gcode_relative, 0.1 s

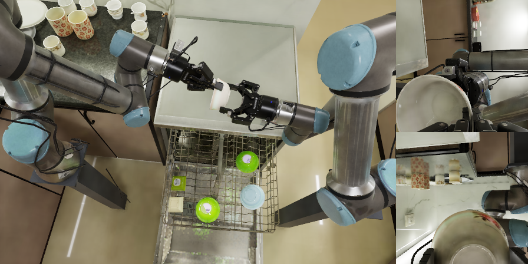R 211 -29 225, 17 98 0, -98 17 1, 86. L 213 -9 274, -16 -94 -31, -5 -30 95, 6. Camera -240 19 940, 41 2 -91, 10 -99 2

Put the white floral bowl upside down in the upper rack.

T1 G91 G1 X0.0 Y0.0 Z0.0 A0.0 B0.0 C0.0 S45.7
T2 G91 G1 X0.0 Y0.0 Z0.0 A0.0 B0.0 C0.0 S3.2
